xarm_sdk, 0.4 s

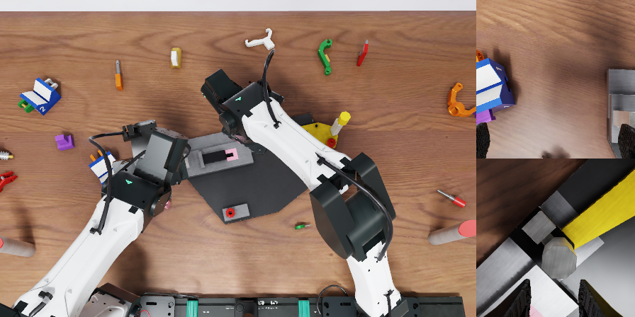R 381 -13 70, 23 -15 -96, -52 -85 1, 33. L 300 206 124, 54 24 -81, 29 -95 -10, 88. Camera 41 24 908, 32 0 -95, 0 -100 0
right.set_servo_cartesian([380.6, -12.9, 69.6, 179.5, -15.8, -31.3])
right.set_gripper_position(299)
left.set_servo_cartesian([299.9, 206.0, 123.7, -173.3, -35.5, 12.8])
left.set_gripper_position(783)

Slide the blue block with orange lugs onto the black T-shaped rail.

right.set_servo_cartesian([339.9, -9.1, 120.6, 187.8, -34.2, -29.4])
right.set_gripper_position(578)
left.set_servo_cartesian([298.1, 266.7, 110.1, -178.9, -22.2, 29.3])
left.set_gripper_position(762)
